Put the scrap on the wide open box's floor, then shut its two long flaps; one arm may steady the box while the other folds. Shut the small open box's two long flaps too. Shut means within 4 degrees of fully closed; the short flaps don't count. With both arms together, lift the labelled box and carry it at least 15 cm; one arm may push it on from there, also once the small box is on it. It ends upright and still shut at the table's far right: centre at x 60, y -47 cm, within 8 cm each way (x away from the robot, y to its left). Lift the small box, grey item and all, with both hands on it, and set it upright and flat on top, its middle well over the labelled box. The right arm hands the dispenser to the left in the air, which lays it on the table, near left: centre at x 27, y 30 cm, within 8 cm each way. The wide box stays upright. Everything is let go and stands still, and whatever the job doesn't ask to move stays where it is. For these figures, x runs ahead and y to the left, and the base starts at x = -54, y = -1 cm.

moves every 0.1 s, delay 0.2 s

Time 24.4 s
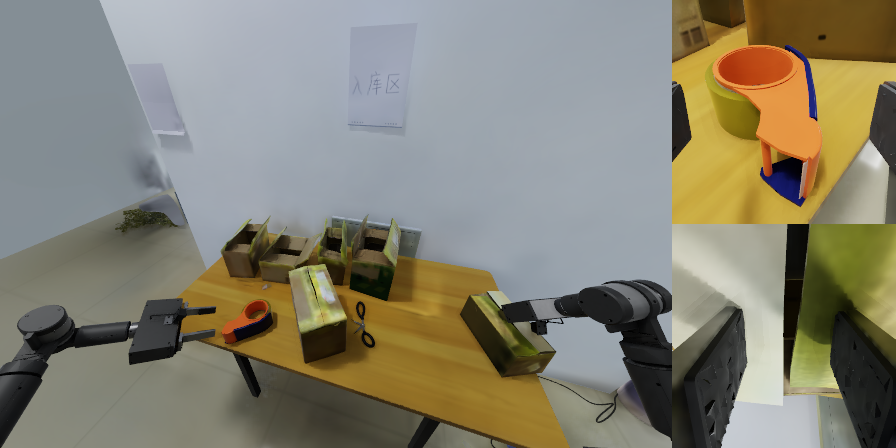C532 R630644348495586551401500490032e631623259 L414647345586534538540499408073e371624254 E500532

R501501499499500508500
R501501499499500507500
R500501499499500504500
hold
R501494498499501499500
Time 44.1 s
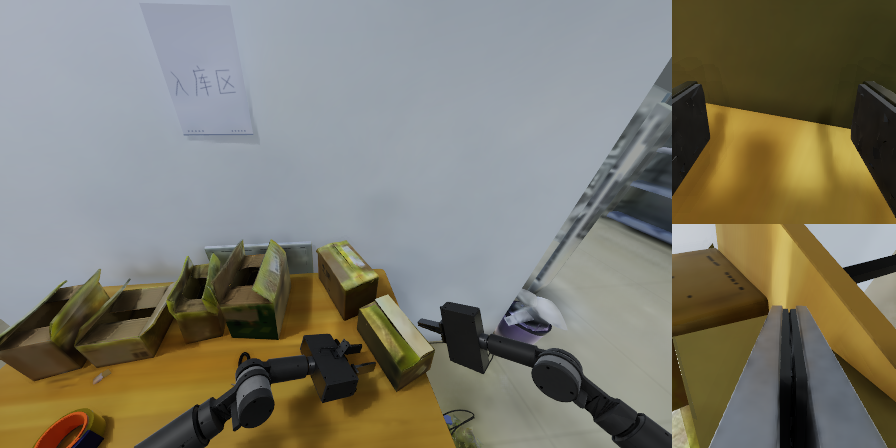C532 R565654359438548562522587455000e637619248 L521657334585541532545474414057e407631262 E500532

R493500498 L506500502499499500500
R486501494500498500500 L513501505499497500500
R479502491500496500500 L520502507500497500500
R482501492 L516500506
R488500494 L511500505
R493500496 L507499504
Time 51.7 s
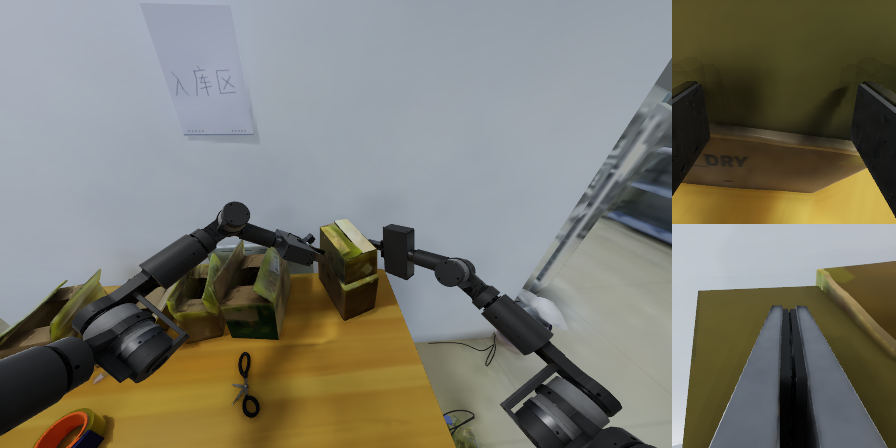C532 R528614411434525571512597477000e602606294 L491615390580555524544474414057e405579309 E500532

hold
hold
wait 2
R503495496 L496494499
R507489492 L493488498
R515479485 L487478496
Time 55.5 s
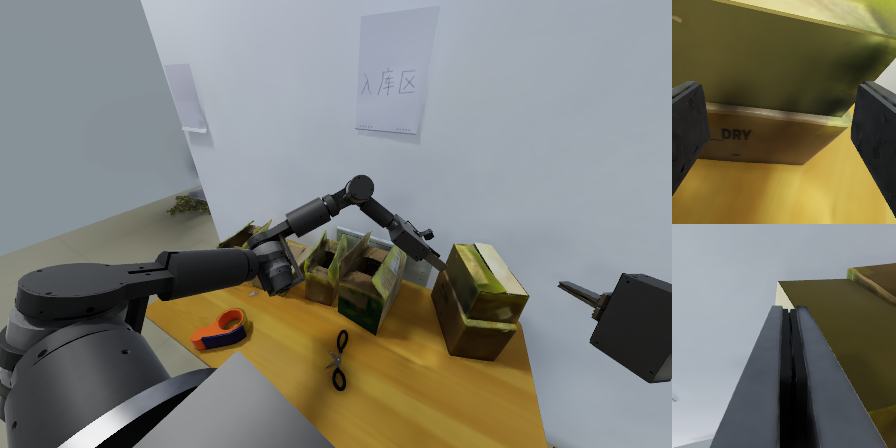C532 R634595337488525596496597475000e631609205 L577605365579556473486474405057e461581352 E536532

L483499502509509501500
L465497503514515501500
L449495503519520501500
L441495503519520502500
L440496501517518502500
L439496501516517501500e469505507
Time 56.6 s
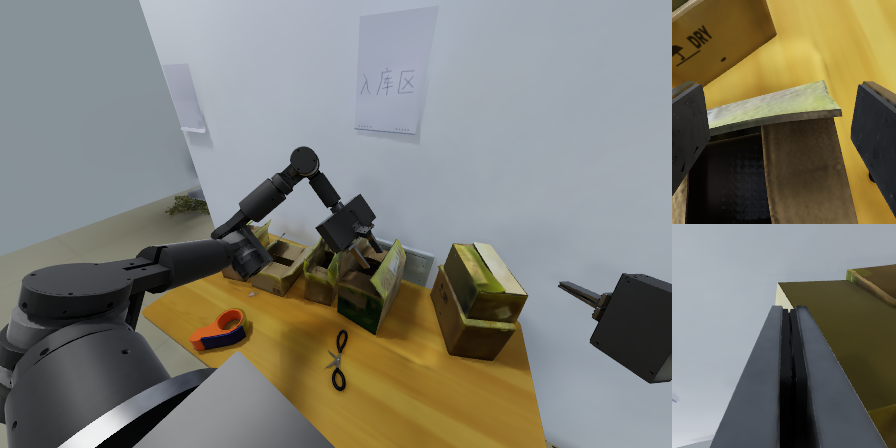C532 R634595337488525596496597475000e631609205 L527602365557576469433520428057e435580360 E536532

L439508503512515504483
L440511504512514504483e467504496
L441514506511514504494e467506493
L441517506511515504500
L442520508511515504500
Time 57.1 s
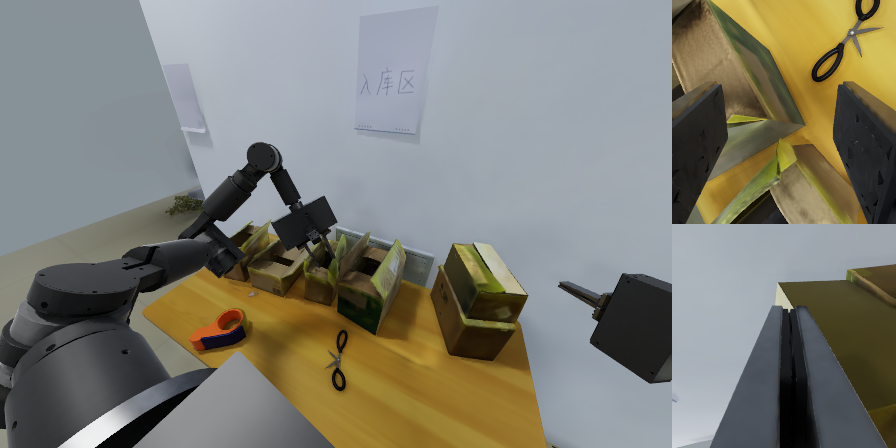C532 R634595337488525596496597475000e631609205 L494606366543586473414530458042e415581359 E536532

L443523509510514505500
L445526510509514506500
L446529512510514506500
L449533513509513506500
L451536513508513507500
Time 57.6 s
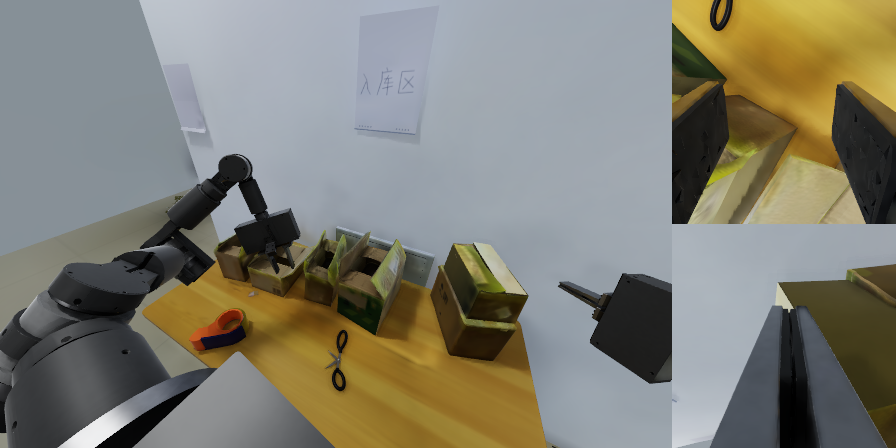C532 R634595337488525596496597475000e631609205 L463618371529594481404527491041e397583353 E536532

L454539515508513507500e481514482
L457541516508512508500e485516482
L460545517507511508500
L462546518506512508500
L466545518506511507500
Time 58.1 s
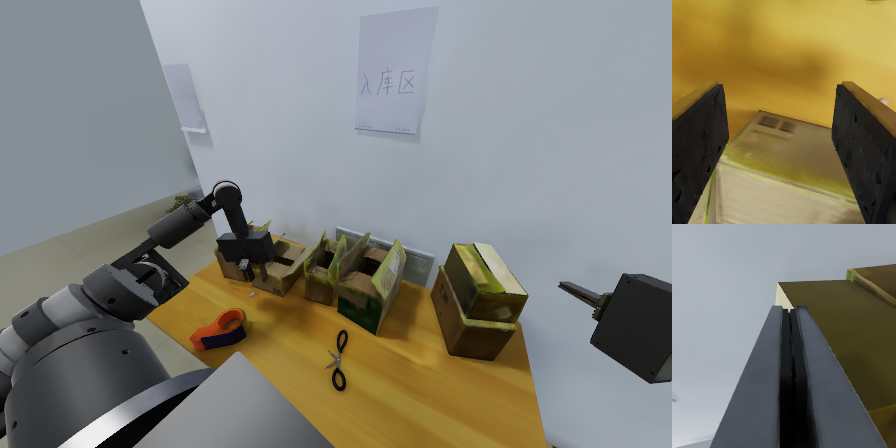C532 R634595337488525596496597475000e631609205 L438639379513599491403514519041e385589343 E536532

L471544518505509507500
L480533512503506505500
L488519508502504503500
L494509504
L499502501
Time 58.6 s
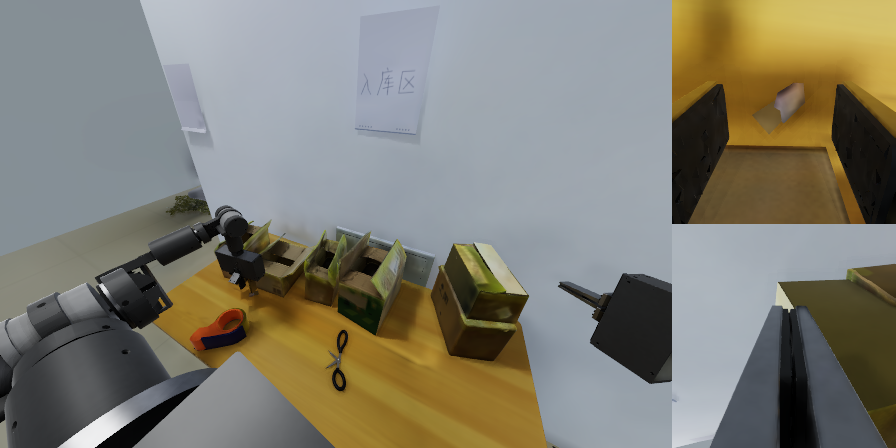C532 R634595337488525596496597475000e631609205 L423659388500600500407500536041e381594337 E536532

hold
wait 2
L501502501
L501504501
L502509503
L504514505
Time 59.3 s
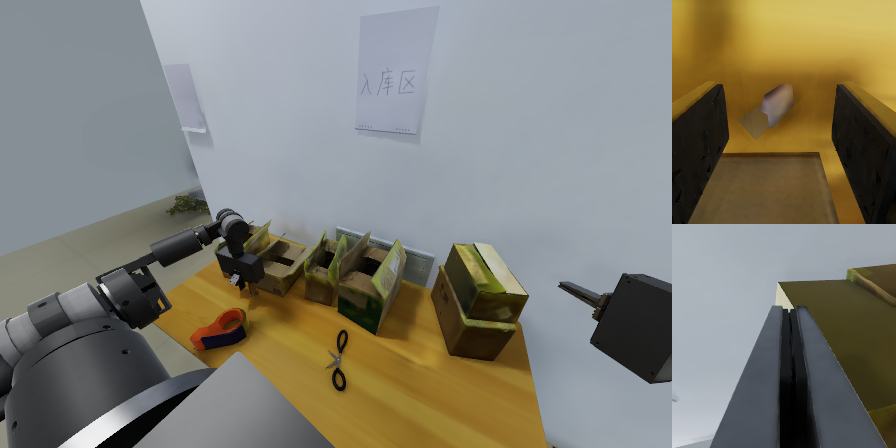C532 R634595337488525596496597475000e631609205 L422662389499600500407499537041e381594337 E536532

L503514503e499494503
L501512501e496492502
L500511500
L500509500
L500506500
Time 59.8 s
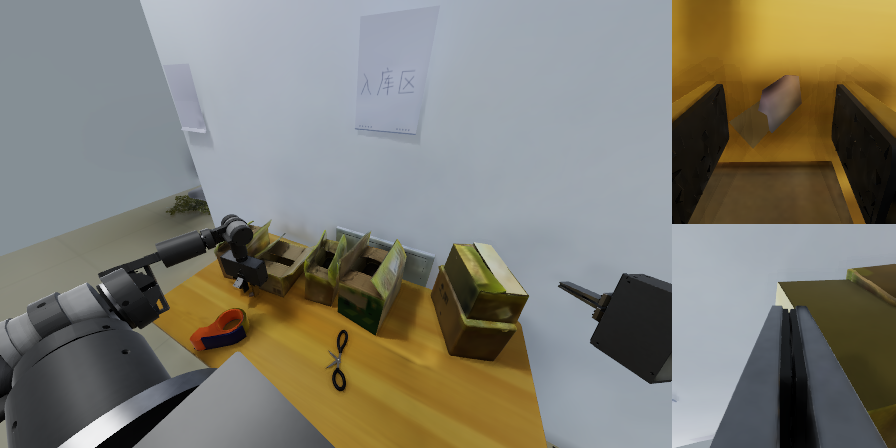C532 R634595337488525596496597475000e631609205 L423668391499600501407499538041e381593338 E536532

L500504500e496492502
L500501500500500500460e496491502
L499500500500500500460
L500500498500500500479
L501498499500500500480
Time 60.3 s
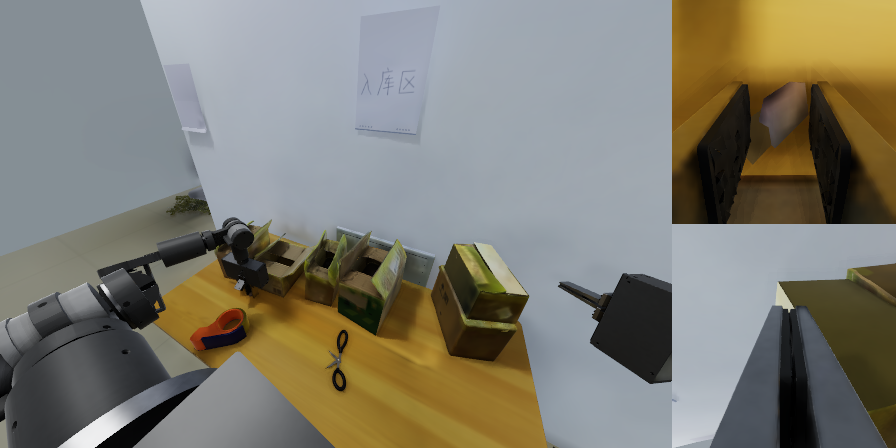C532 R634595337488525596496597475000e631609205 L423670391499600501407499537022e381592339 E536532

L500500500500500500480
L500500500500500500480
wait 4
L500495500500500500507
L501490500
L503478497500496499500
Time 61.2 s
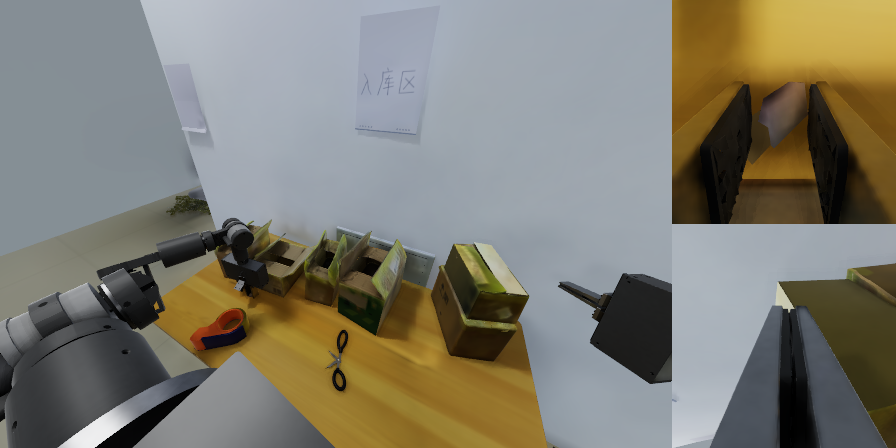C532 R634595337488525596496597475000e631609205 L423670390499600500407499537021e380592339 E536532

L506467495499492498500
L516460489498477495500e496489502
L524456483497463492500e497496499
L525458489496460493500
L523462497495459494500
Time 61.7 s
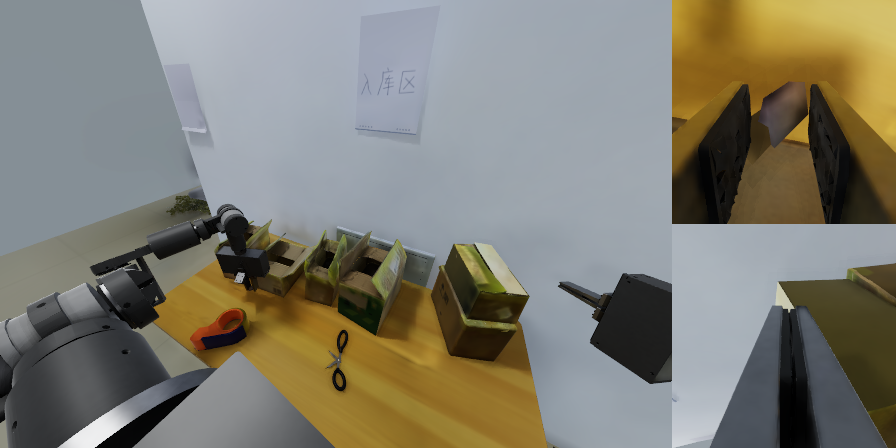C532 R634595337488525596496597475000e631609205 L428655386505600499401505510022e380588340 E536532

L521464506494459495500
L519468513493458496500
L517471520493458497500
L514474524493458498500
L512477526493458500500
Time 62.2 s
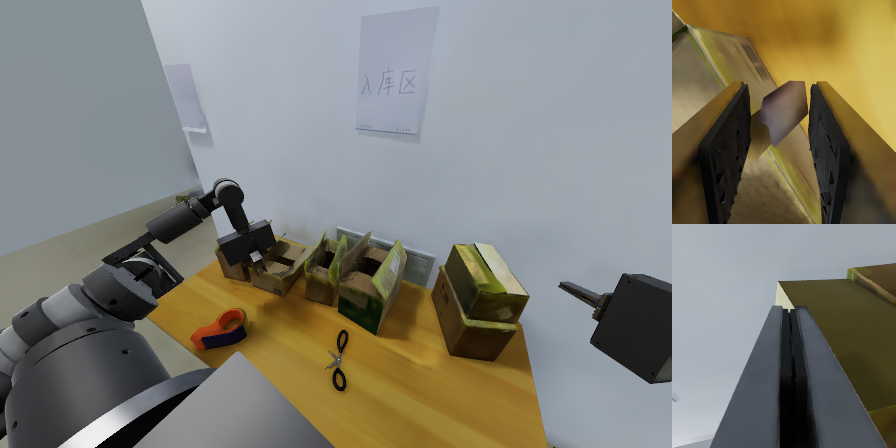C532 R634595337488525596496597475000e631609205 L440636388516599497426510433022e385584345 E536532

L512479529492458501500e530491519
L510483530493457502500e532491518
L509486529494457503500
L508488527494458504500
L506491523494458505500
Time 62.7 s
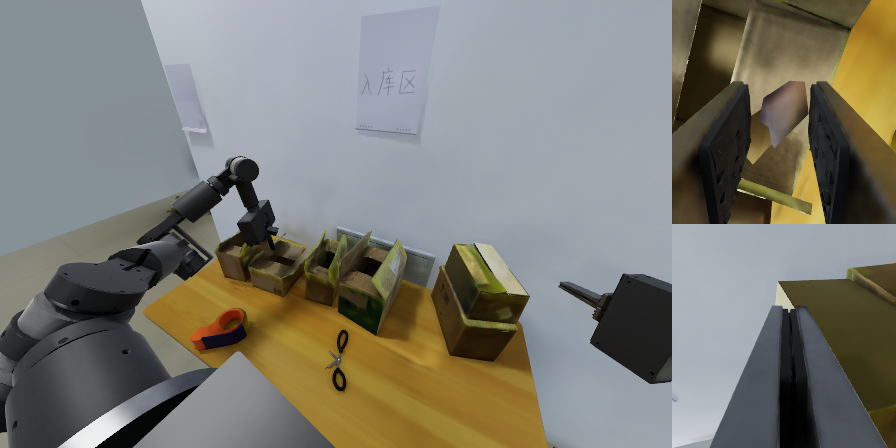C532 R634595337488525596496597475000e631609205 L445625403516599497501497400022e399579355 E536532

L506492519496458506500
L506495515497459507500
L505497509498461507500
L505498504500463507500
L504499502500475506500
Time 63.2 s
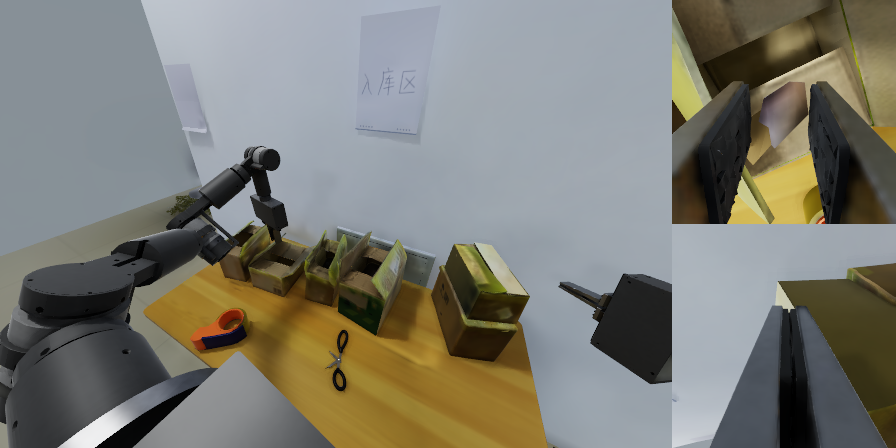C532 R634595337488525596496597475000e631609205 L449622413507600498574494433022e413573361 E536532

L502499501500486503500
L501499500500494501500
hold
hold
hold
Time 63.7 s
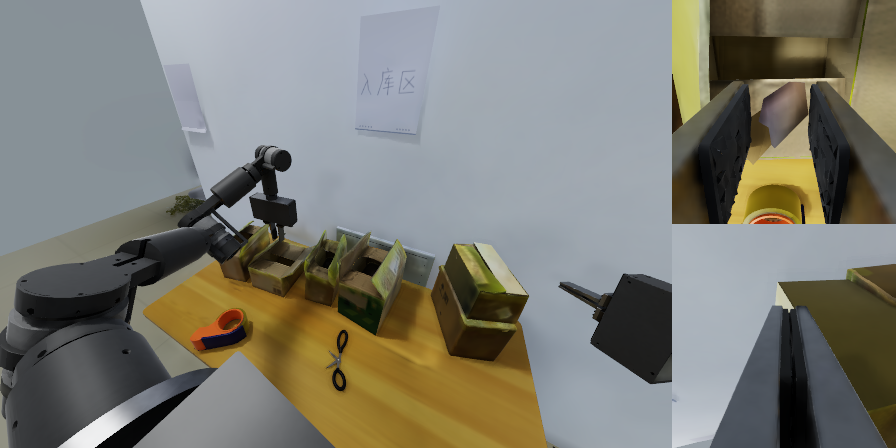C532 R634595337488525596496597475000e631609205 L450622414500600499592500462022e419572362 E536532

L499505500
L499510501
L497520503
L495529503
L489521505
L484511507
L484505507
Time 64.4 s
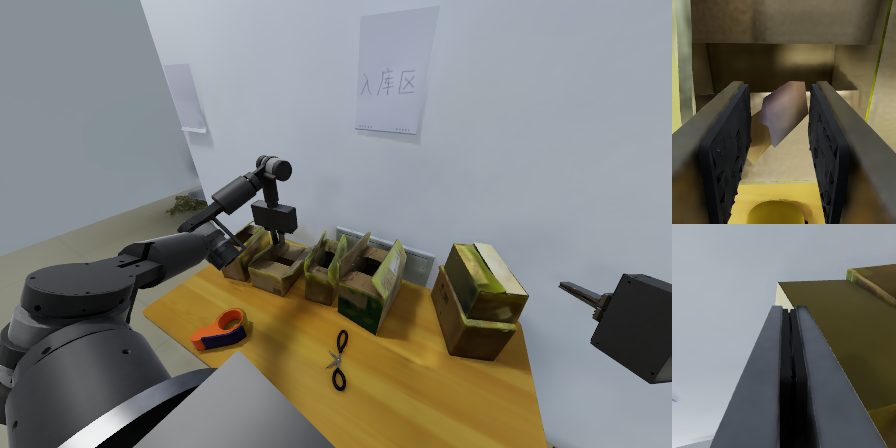C532 R634595337488525596496597475000e631609205 L449630415500600499592500461022e418576361 E536532

L486501506
L486500506
L487500506
L491499504
L495499503
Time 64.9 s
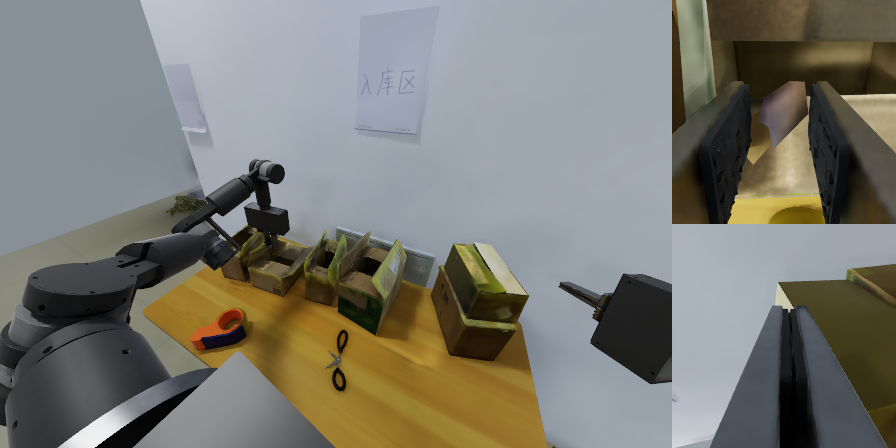C532 R634595337488525596496597475000e631609205 L440633418499600499592500461022e415576360 E536532

L502501499
L508501496
L518502492
L527504489
L528509488
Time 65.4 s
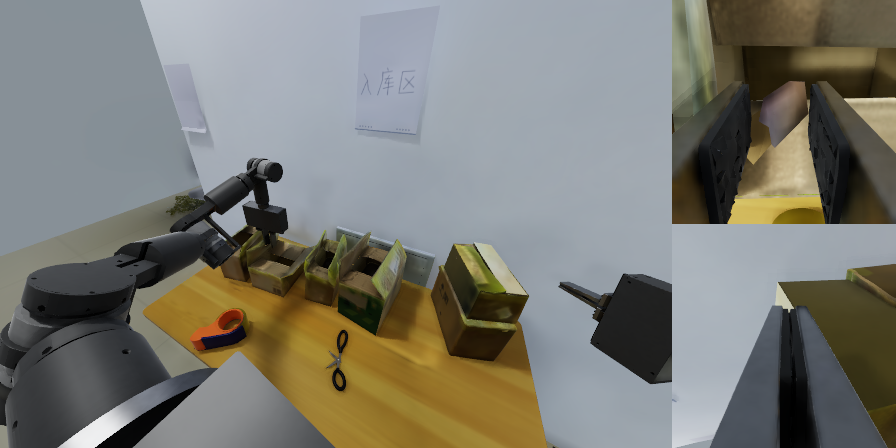C532 R634595337488525596496597475000e631609205 L441632419500600500592500462022e415576360 E536532

L527514488
L516520492
L506524497
L502518499
L500510500
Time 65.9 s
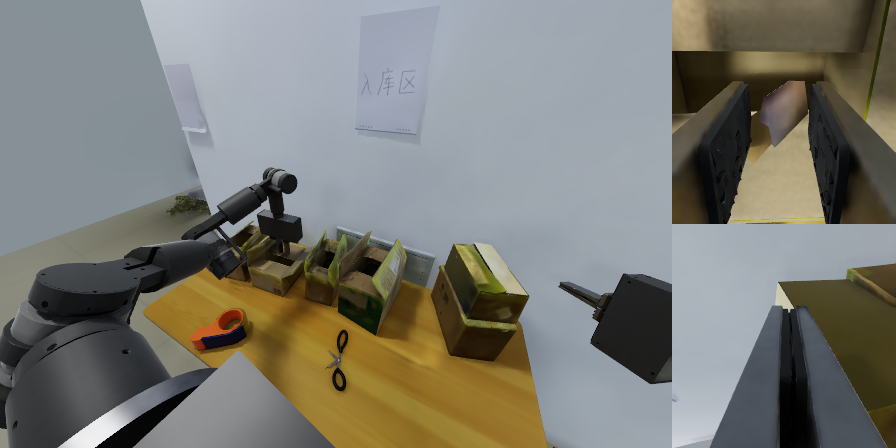C532 R634595337488525596496597475000e631609205 L453639414500600500592500461022e419582360 E536532

L500505500
hold
hold
hold
hold
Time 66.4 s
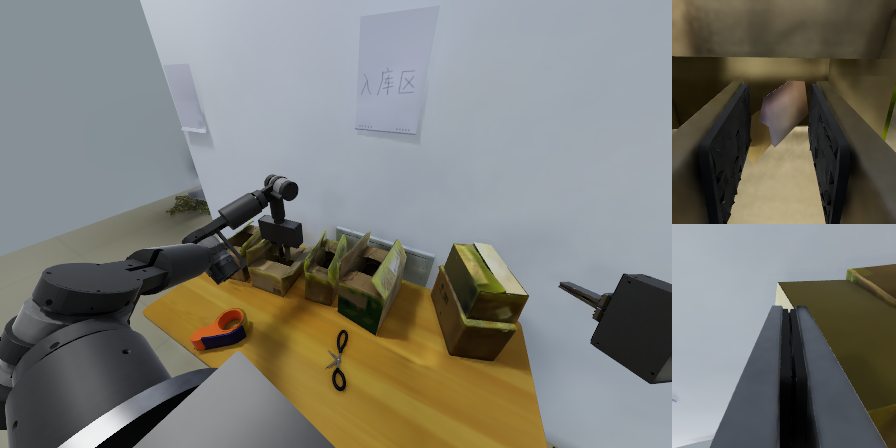C532 R634595337488525596496597475000e631609205 L453644414500600500592500461022e419584359 E536532

L499501500
L499503500
L499508500
L498512500
L498516500
L498518501
L496520502
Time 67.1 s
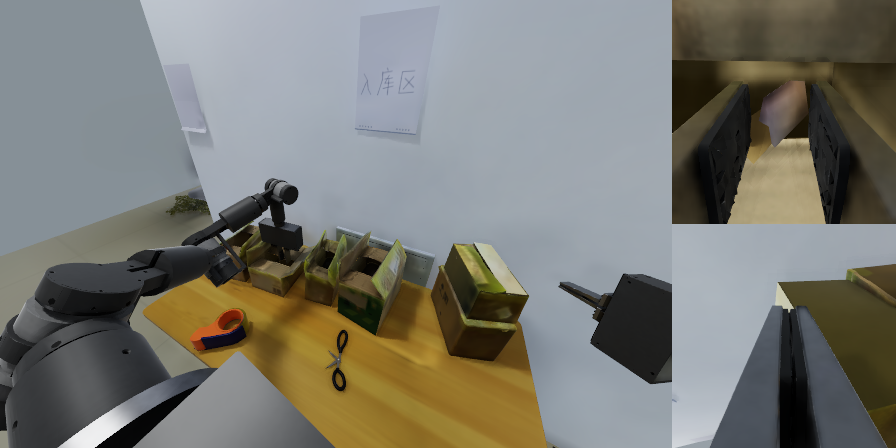C532 R634595337488525596496597475000e631609205 L453648414500600500592500462022e418586358 E536532

L494522502
L495519501
L498515501
L499510500
L500505500
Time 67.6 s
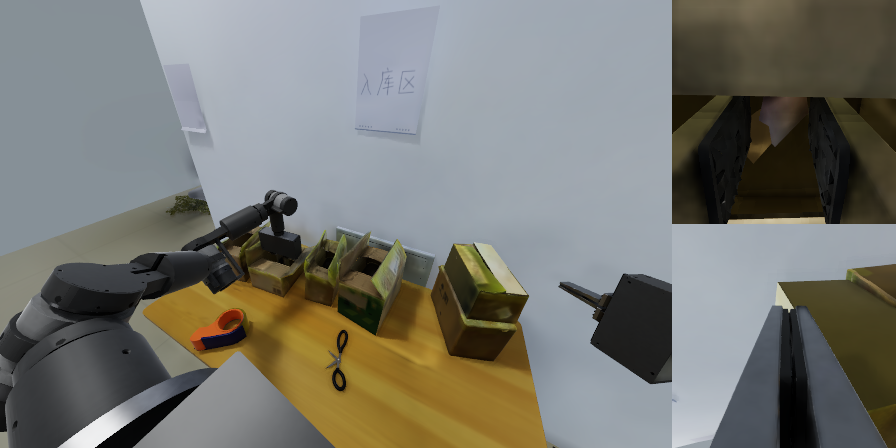C532 R634595337488525596496597475000e631609205 L451658415500600500592500462022e417589357 E536532

L500502500500501500515
L500500500500501500515
L500500500500500500505
hold
hold
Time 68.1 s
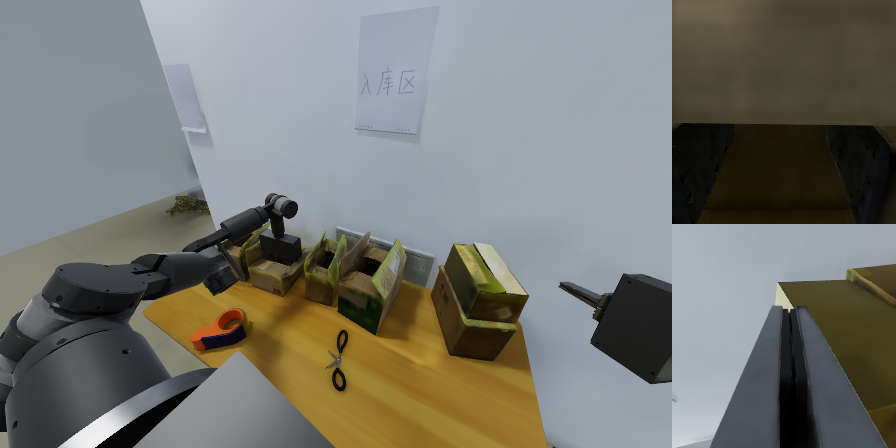C532 R634595337488525596496597475000e631609205 L451660415500600500592500461037e418590357 E536532

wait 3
L500497500
L500494500
L501488500
L502482499
L504474498
L506468498
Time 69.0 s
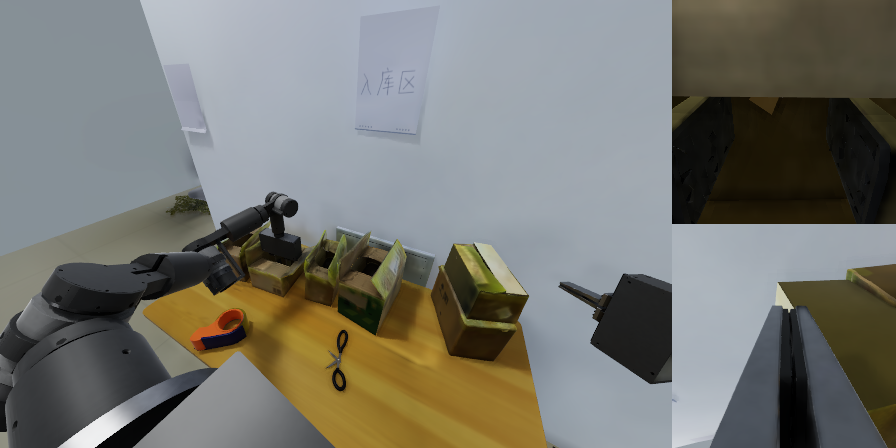C532 R634595337488525596496597475000e631609205 L451658414499600499592500461037e418589357 E536532

L504459499
L502451499
L502451500
L501453501
L501467501
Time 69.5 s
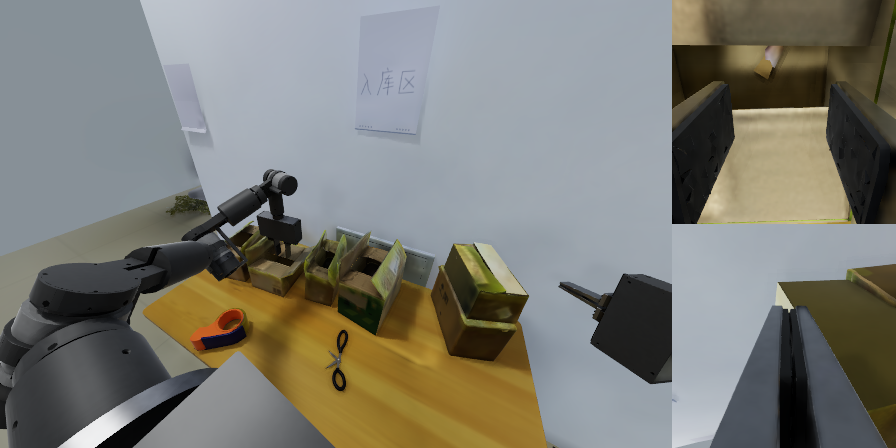C532 R634595337488525596496597475000e631609205 L453637413499600499592500461037e419581360 E536532

L501480501
L500491500
L500497500
hold
hold
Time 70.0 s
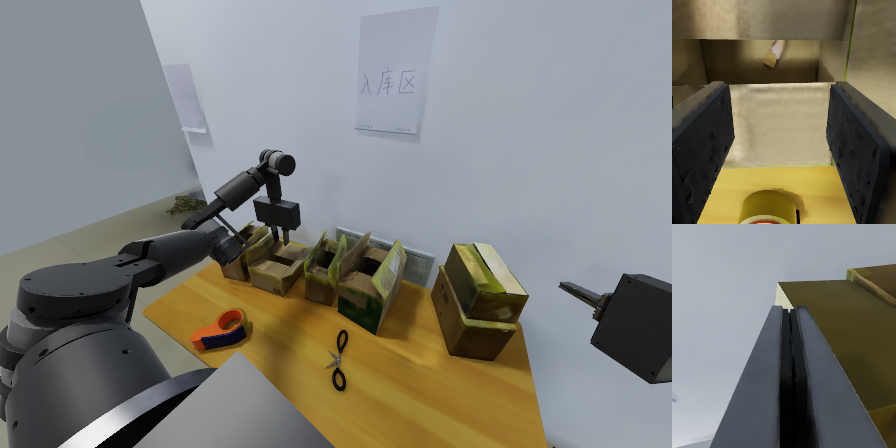C532 R634595337488525596496597475000e631609205 L453624413499600499592501461037e421574361 E536532

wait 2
L504500493
L508500487
L516499474500501500487
L522500462500501500487
L526500456500500500484
L528500453499500500487
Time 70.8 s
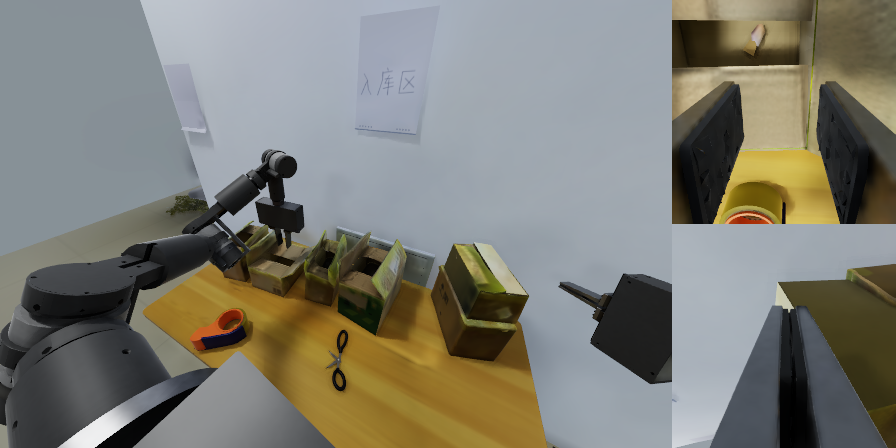C532 R634595337488525596496597475000e631609205 L458623405500600500592501461027e421578361 E536532

L528502454499501500489
L527504455500501500492
L517518472500501500494
L507531489
L502529496e489511495
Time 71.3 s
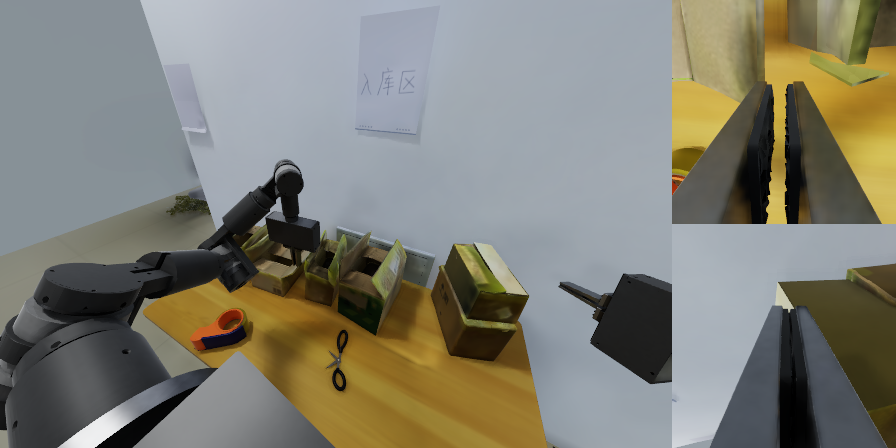C532 R634595337488525596496597475000e631609205 L473625382500600500592500461002e427589357 E536532

L500522499e489506497
L499514500
L500508500
L498503501
L496499501
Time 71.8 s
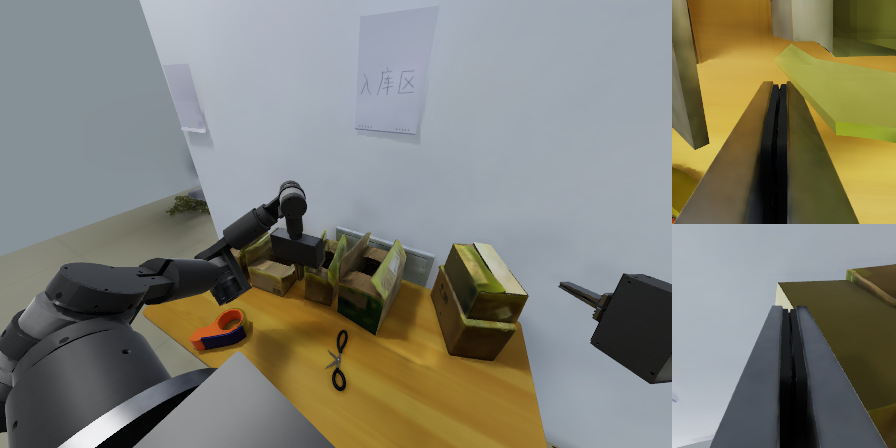C532 R634595337488525596496597475000e631609205 L474636380500600500592500460000e424595355 E536532

L493495503
L490493505
L488492506
L486492506
L480490509
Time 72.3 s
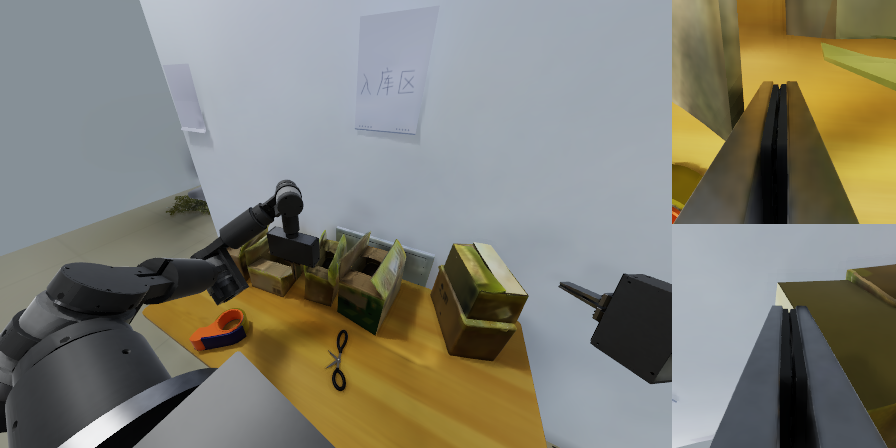C532 R634595337488525596496597475000e631609205 L470636381499600499592500460000e421595355 E536532

L476487512
L474490516
L474494519
L475500520
L476505521
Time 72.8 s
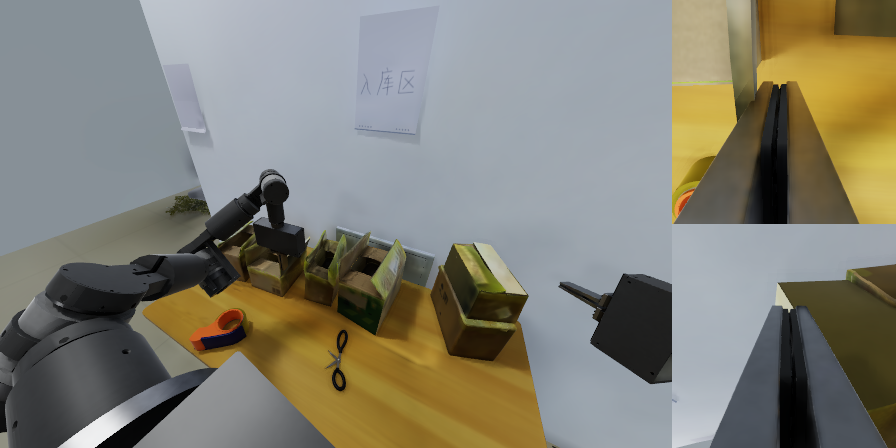C532 R634595337488525596496597475000e631609205 L458631388499600499592500460000e414591356 E536532

L478513519
L480519518
L485523514
L489525510
L494497505
